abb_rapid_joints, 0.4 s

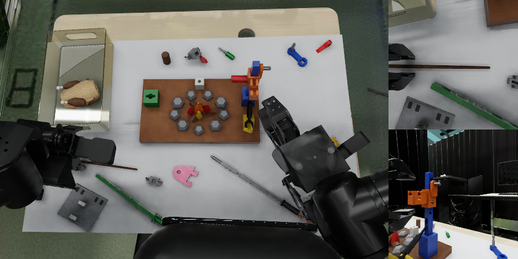R joints -86 -45 136 -148 150 -67 76, 379 -98 164, 88 48 -1, 0 -1 -100, 47. L joints -50 85 -82 -136 -7 44 -65, 298 338 17, -1 0 -100, -99 14 1, 22. Camera 137 8 821, 29 6 -96, 1 -100 -6
T_ROB_R: MoveAbsJ [-86.3,-45.2,136.4,-147.9,149.6,-67.3,76.0], vmax, fine, tool0;
T_ROB_R: g_MoveTo 47.1;
T_ROB_L: MoveAbsJ [-50.4,84.9,-82.1,-135.7,-7.3,44.0,-65.1], vmax, fine, tool0;
T_ROB_L: g_MoveTo 21.9;

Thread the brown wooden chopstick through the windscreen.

T_ROB_R: g_MoveTo 47.2;
T_ROB_L: MoveAbsJ [-50.0,84.6,-82.4,-135.2,-7.5,43.8,-64.6], vmax, fine, tool0;
T_ROB_L: g_MoveTo 18.6;
